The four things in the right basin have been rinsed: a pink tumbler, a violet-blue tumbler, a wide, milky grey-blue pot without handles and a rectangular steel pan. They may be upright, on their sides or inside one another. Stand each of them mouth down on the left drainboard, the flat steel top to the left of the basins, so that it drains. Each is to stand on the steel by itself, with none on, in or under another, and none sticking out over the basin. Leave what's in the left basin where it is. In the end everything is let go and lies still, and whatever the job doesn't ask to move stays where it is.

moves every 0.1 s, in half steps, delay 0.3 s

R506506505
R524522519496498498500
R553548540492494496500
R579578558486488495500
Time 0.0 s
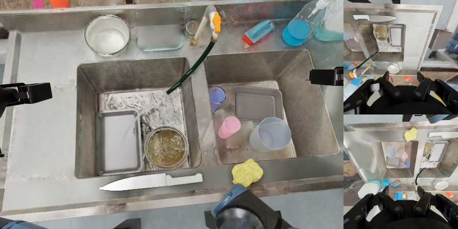C571 R589614311499587548400501495087 L433612300495586550400500491088

R600610570484486495500
R615640576480482493500
R622670576477480492500
R620698570474476495500
R613724557472476496500
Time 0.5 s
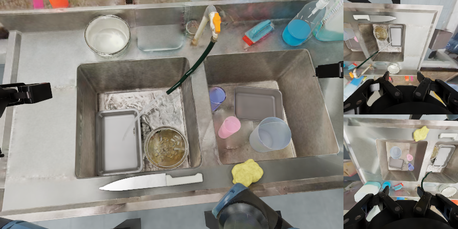C571 R604630322498591541401503488087 L433612300495586550400500491088

R603742540472474496500
R588752521473472498500
R568754501474472499500
R548750484476472501500
R530734467476474501500
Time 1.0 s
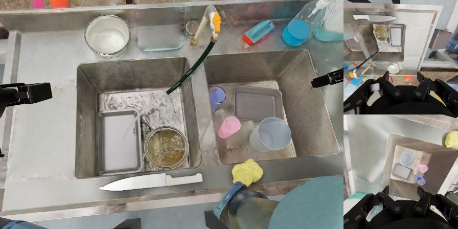C571 R628671335497597523404504471087 L433612300495586550400500491088

R516712455477474502500
R504684452480478503500
R495650454485480504500
R494612462490486503500
R495568474494490502500
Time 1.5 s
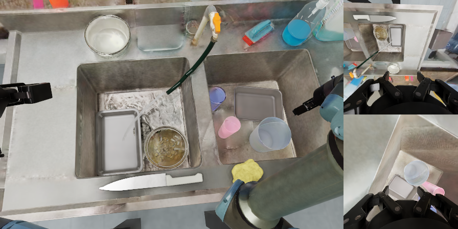C571 R639729330493600502414495450087 L433612300495586550400500491088

R498530487
R499508496
hold
hold
hold
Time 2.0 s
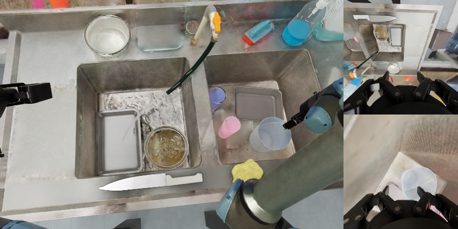C571 R638748324492600495418490443087 L433612300495586550400500491088

R503508500
R504522502
R504528502
R504520502
R503506500
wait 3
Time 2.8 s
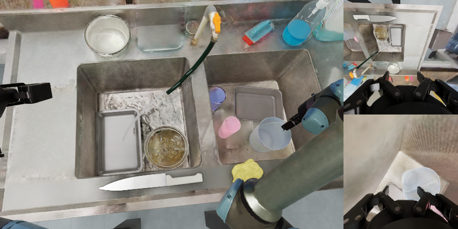C571 R638752324492600495419490443087 L433612300495586550400500491088

R498506501500500500460
R494512499500500500460
R492520499500500500460
R492524499500502500465
R493528498498502501480
R495526496498500501490
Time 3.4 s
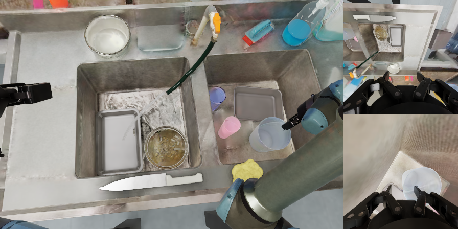C571 R638753324492600495419490443071 L433612300495586550400500491088

R496518498
R497516500
R497516500
R497518500
R498516501
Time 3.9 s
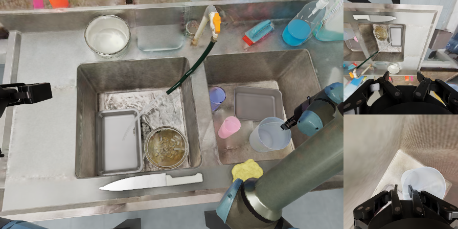C571 R637758324491599494418490443036 L433612300495586550400500491088

R498516501
R498514501
R497508500
hold
R500500500500500500464
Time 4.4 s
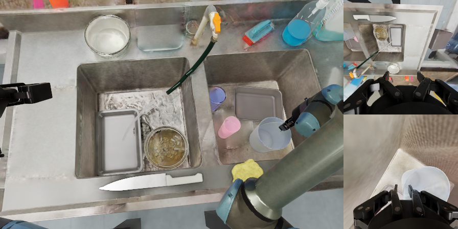C571 R636762323491599494418490443036 L433612300495586550400500491088

R500500500500500500464
R500500500500500500465
R498500501500500500480
R500500500500500500494
R500500500500500500495
